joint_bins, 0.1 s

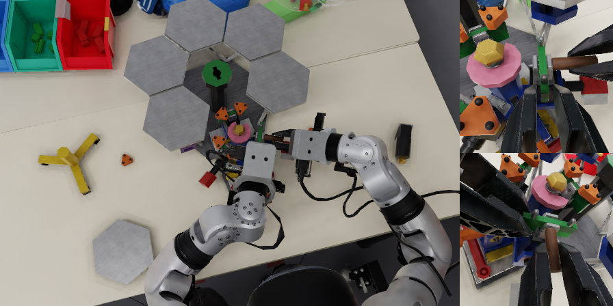R joints -36 -47 12 -9 13 27 51, 344 -77 132, 48 74 -47, 87 -32 38, 9. L joints -52 16 -36 -18 -77 54 65, 333 -40 121, 81 -32 -49, -38 -92 -3, 12. Camera 83 70 929, 30 -7 -95, -22 -98 0

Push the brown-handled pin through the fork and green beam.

128 128 128 128 128 128 128 0 128 128 128 128 128 128 128 65
